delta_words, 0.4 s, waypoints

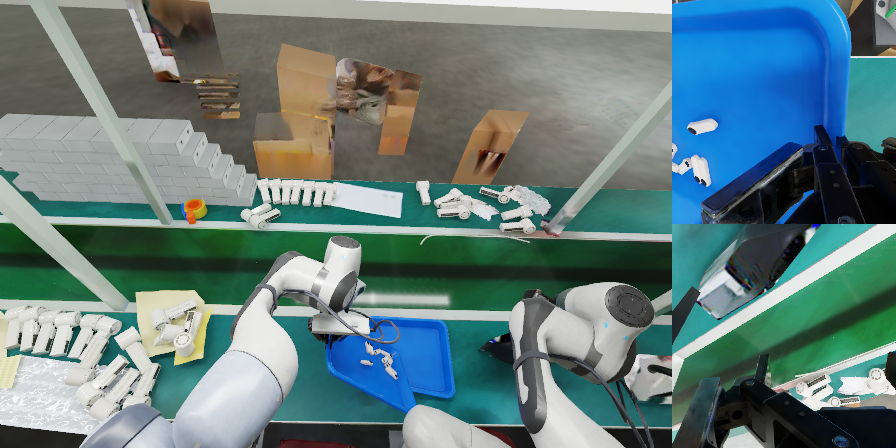R 593 750 365, 27 88 39, -81 -1 58, 88. L 8 871 314, -9 93 -34, -99 -10 -1, 7. Camera 1149, 3 75 66, 100 -3 0

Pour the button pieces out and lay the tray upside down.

R right 0 tipaway 0 L right 38 up 37 away 4 tipnear 6 ccw 6 tipleft 7 close 7
